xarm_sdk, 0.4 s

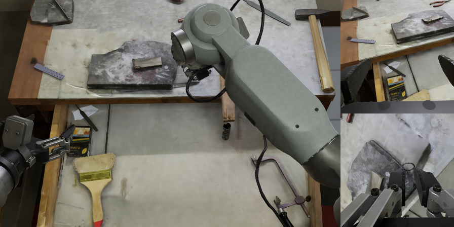R 726 7 55, 40 17 -90, -78 -45 -43, 17. L 558 269 111, 84 -23 -50, -26 -96 0, 84. Camera 117 -9 859, 52 5 -85, 2 -100 -5
right.set_servo_cartesian([725.7, 7.0, 54.6, -154.4, -2.8, -61.6])
right.set_gripper_position(142)
left.set_servo_cartesian([558.0, 268.9, 111.1, 179.6, -60.0, -15.0])
left.set_gripper_position(710)

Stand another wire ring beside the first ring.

right.set_servo_cartesian([721.2, 32.0, 63.8, -153.5, -16.0, -48.4])
right.set_gripper_position(105)
left.set_servo_cartesian([557.8, 268.9, 110.8, 179.6, -60.1, -14.9])
left.set_gripper_position(711)
